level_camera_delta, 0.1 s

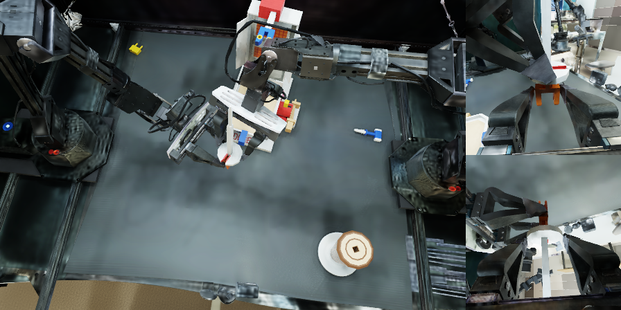R 3 617 262, -28 87 -42, 83 0 -55, 51. L -5 657 263, 82 0 -57, -57 -1 -82, 34. Camera 802, 1 93 38, 100 -1 0

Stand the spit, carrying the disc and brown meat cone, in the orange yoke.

R501504500500500499459 L500500500500500500466
